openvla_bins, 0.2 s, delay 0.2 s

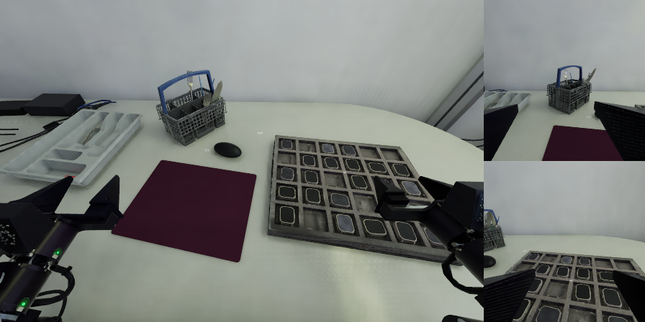R 320 40 371, 3 -53 85, 100 1 -3, 88. L -285 39 349, 0 -70 71, 100 -2 -2, 88. Camera 481, -1 -69 -73

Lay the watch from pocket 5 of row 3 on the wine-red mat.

144 127 151 75 128 137 138 128 128 128 128 128 128 255
